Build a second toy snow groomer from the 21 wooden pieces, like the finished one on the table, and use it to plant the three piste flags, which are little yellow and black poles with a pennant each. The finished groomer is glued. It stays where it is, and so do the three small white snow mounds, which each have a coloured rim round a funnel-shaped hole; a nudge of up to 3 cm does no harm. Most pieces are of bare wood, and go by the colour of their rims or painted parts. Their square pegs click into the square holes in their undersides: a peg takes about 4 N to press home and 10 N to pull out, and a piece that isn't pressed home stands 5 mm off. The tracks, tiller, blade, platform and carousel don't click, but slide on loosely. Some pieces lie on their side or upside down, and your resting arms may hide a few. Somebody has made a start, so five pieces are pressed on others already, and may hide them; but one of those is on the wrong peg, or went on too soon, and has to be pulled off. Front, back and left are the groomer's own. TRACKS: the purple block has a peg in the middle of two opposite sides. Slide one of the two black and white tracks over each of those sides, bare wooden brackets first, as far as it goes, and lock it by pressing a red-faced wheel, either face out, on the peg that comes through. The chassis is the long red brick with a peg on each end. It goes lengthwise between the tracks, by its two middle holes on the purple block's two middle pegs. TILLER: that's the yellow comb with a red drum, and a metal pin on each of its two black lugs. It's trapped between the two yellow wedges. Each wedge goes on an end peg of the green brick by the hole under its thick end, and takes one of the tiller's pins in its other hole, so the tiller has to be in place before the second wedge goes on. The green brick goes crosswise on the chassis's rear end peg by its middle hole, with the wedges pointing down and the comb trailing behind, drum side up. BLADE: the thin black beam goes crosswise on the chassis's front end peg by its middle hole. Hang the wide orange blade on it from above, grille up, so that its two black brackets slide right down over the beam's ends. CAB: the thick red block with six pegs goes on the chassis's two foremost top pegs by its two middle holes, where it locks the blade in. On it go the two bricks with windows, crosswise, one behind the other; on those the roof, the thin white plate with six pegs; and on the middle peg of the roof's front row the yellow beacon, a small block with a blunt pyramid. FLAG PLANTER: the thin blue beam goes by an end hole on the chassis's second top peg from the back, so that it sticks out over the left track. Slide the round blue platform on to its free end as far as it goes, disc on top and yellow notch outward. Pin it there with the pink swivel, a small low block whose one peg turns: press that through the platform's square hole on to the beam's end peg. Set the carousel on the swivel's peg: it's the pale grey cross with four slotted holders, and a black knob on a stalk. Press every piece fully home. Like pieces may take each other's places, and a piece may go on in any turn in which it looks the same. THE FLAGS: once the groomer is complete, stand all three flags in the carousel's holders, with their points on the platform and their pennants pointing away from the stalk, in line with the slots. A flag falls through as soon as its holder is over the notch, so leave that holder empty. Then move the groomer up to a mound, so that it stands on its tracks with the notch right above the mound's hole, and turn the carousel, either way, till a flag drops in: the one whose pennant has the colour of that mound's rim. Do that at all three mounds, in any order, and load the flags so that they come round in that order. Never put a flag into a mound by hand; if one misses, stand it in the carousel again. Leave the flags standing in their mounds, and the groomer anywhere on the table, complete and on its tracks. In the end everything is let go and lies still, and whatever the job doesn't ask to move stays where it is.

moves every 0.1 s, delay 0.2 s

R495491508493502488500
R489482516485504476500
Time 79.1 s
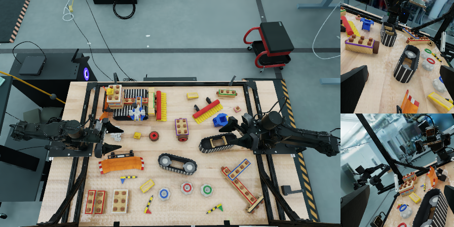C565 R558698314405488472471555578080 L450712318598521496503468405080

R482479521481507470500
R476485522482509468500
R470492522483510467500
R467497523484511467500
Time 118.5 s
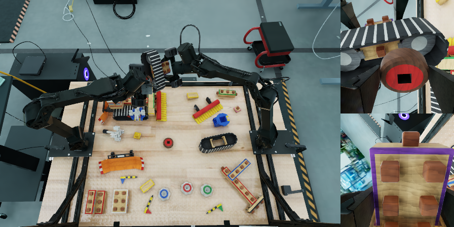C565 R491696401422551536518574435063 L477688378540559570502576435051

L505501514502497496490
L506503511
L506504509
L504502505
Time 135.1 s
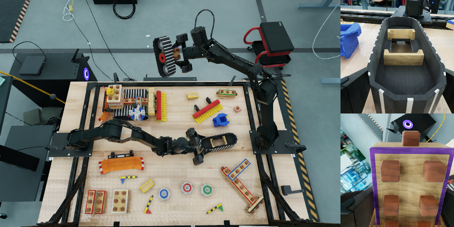C565 R505696423421551535518573435063 L551744321594527519520500402067

R500495506 L499453504504499501490
R500488511501500500490 L498444507507500502490
R500482516 L495438514511499505490
R500480518 L492436519514499507490
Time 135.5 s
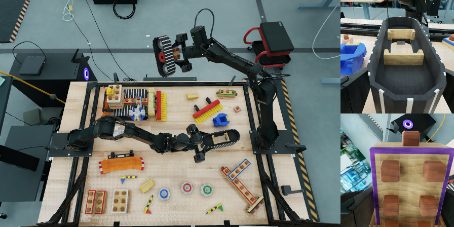C565 R504694424421551536518574435063 L551727322594528520520505402067

R501477512503499499490 L487438523519499510490
R502475505505497499490 L484439526521499511490
R507463492511496500490 L478443529524499514490
R512454483516496502490 L474447532525499517490
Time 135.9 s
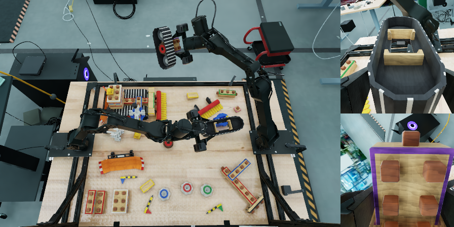C565 R505687430422550536519575437063 L548705329591532527518527405067

R518448478520497503490 L468452535528500520490
R522444477522498505490 L464456536529502522490
R527446475522499505490 L461463536529503524490
R531448475523500506490 L459468535529503526490
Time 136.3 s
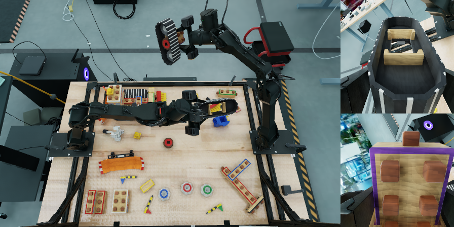C565 R511666422418537543520589460063 L535682344581542541503566425067

R536453472525501506490 L459476534528504528490
R538458470526502506490 L458481532527505529490
R541468464528502506490 L459488530525507530490
R543476460530501506490 L460492529524507531490
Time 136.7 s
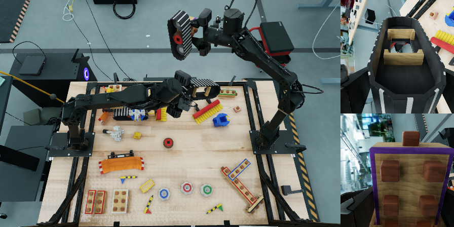C565 R524645410415514552512599493063 L519672358566552554469585456067

R538499455532499502490 L462499526521508531490
R532517453533498499490 L463503524520508532490
R512539457526494493490 L471506517515507526490
R497552464519492489490 L478507512511506521490
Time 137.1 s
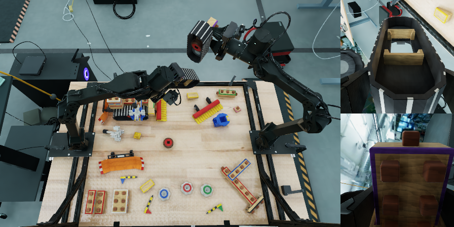C565 R539642392415488551508593536063 L504671368550559564432572488067

R482555469511489485490 L484507507507504514490
R475556473505488483490 L488506505505503511490
R469552473499487482490 L491507502504502508490
R466552472496487481490 L492506501504502507490
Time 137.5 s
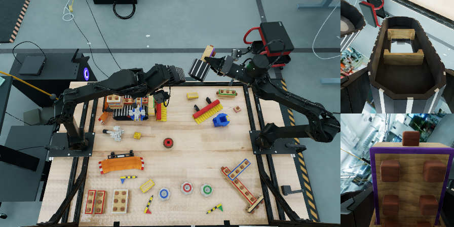C565 R534662379407496536517582554063 L497674372541561568416555501067

R466549469493486479490 L494506498503502506490
R467547466492486477490 L496505496502501504490
R474539466492488479490 L498502497
R479532468493490481490
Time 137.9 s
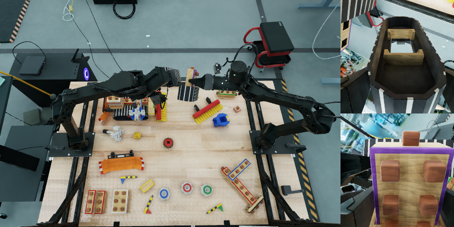C565 R522681368404522519529581551063 L495677372538562569412548505067

R486523475495492485490
R490517479496494487490
R487509492498496493490
R482502503499498497490
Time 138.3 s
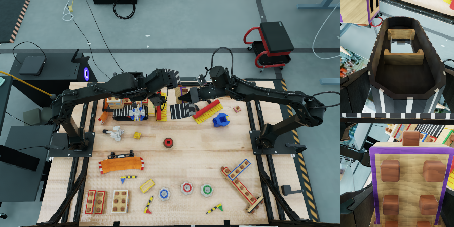C565 R514694356412548502543576548063 L495677371537562569412547505067

R480500510
R481499511
R483499510
R484499509
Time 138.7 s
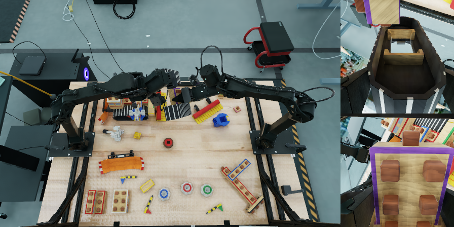C565 R508695357414551500544575548063 L495677371537562569412547505067

R491499504
R497500501
hold
hold
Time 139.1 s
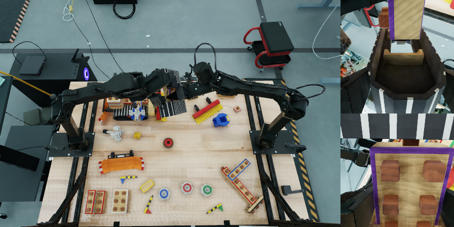C565 R503695360414551500545575548063 L495677371537562569412547505067

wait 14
L500501498
L501503495
L501504494
L501504494500500499490
L501503495
L501502496
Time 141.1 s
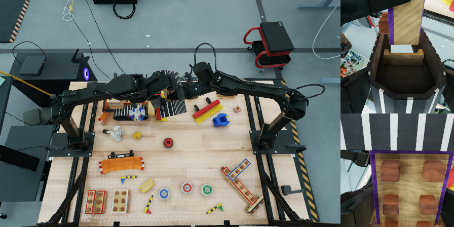C565 R503695360414551500545575548063 L495678369538561569412548505067

L501503494
L502504492
L501504495
L500501498
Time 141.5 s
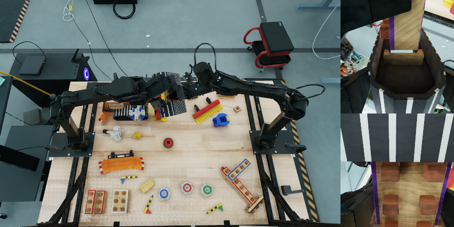C565 R503695360414551500545575548063 L495679367538561570413548505067

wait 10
L501502497
L502504494
L502505491
L503506491
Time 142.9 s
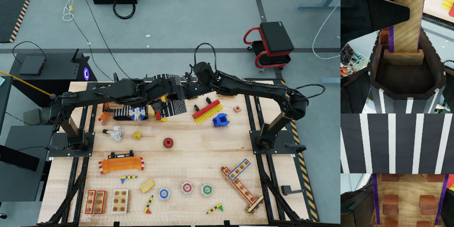C565 R503695360414551500544575548063 L495680366538561570413548505067

L502504495
L500502499
L500501499
hold
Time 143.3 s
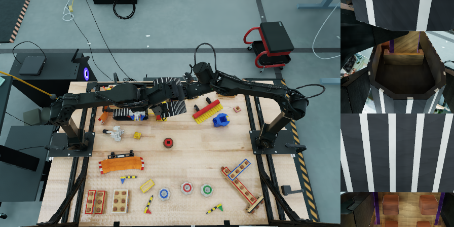C565 R503695360414551500544575548063 L496681363538561570413548505067

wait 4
L500501500500500500514
L500500500500500500514
L501501500500500500512
hold
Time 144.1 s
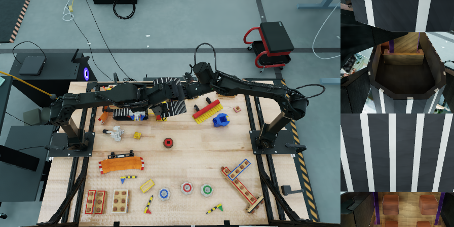C565 R503695360414551500545575548063 L496681363538561570413548505077

hold
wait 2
L498497495
L495492490
L492487485
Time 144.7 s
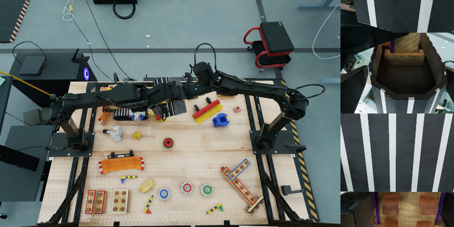C565 R503695360414551500545575548063 L496681363538561570413548505079

L490484483
L488481478
L487480475
L491487484
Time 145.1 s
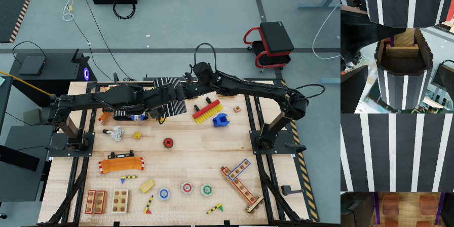C565 R503695360414551500545575548063 L492675356538561570413548505079

L497495495
hold
hold
hold
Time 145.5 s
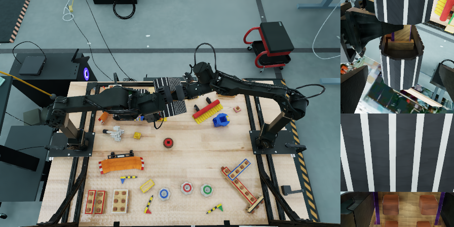C565 R503695360414551500545575548063 L490672352538560570413549505079

hold
R503508489498494497490
R506517476496487493490
R516508483499491493490
R525496496502498496490
R525482524509512503490
R521478544513521508490
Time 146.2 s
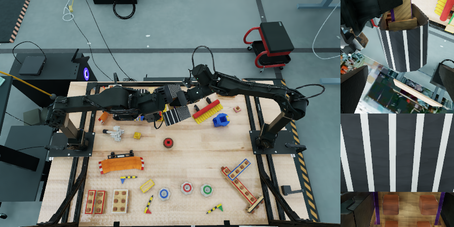C565 R509697354419557490545573551063 L490672352538560570413549505079

R527480524507515507490
R536482497499504504490
R537480474494495501490 L505510493491496495493
R536478469493493499490 L510519486483493490493
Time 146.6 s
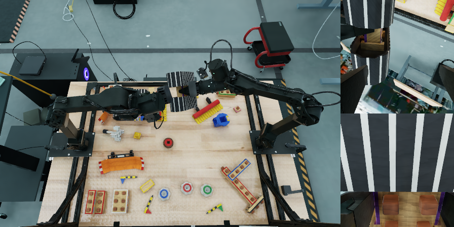C565 R518690364415551511549571550063 L490672352538560570413549505079

R530478473496495499490 L514536482476488487495
R526481479498497500490 L516546482473485486500
R521486487 L513552483472482488500
R517489490 L511552482471481489500
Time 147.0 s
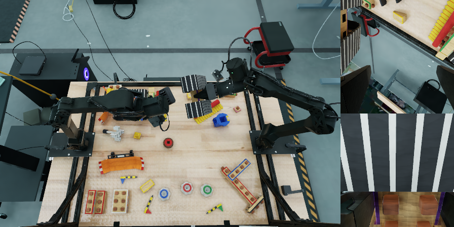C565 R531681353414551501545575548063 L494681347539571559421558482073

R509493494 L507552481472480491500
R503498498 L506550481472479492500
L503549481472478494500
L501547480472477495500
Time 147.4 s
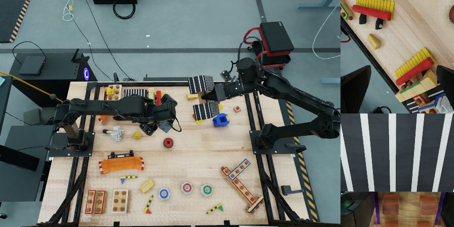C565 R537677349414551500545575549063 L498704338535586536443551435072

L498546479473476498500
L497545479474475499500
L496542480477477500500
L496539482479479502500
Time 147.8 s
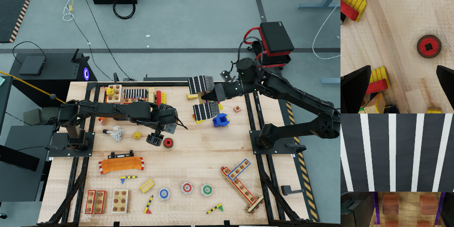C565 R537678349414551500545575549063 L497722331530594514473523407072

L498531487485485502500
L500525492491490501500
L500514497496496501500
L500505499
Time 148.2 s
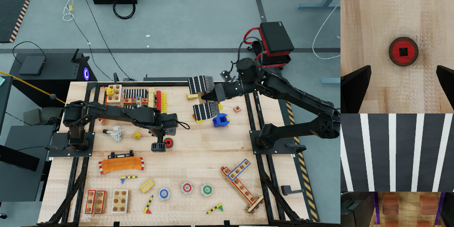C565 R537678349414551500545575549063 L496734326526596501494502400072

hold
hold
hold
hold
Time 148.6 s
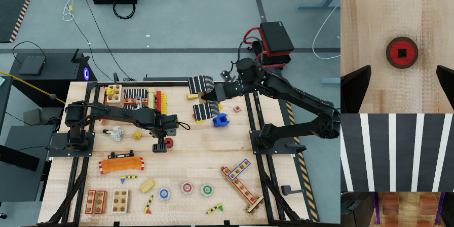C565 R537678349414551500545575549063 L496736325526597500496501400072

L503511499
L506522499
L506528499
L506527500
L506522500
L504519500
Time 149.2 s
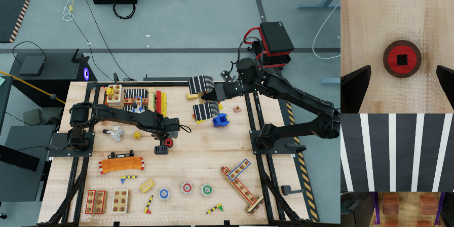C565 R537678349414551501545575549063 L498744325526597499496501400072

L503514500
L503511500
L501506500
hold
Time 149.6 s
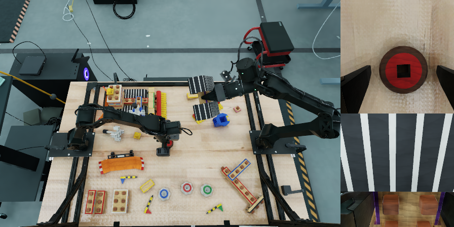C565 R537678349414551501545575549063 L500752325526597499496501400072

L500500501500500500460
L500500501500500500460
L500500500500500500460
L500500500500500500460
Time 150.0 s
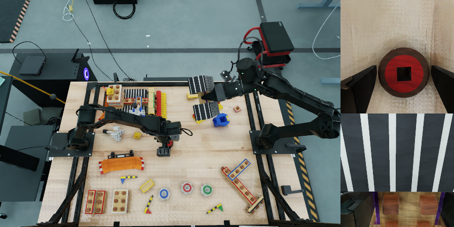C565 R537678349414551501545575549063 L500752325525597499496500400056

L500500500500500500460
L500500500500500500460
hold
hold
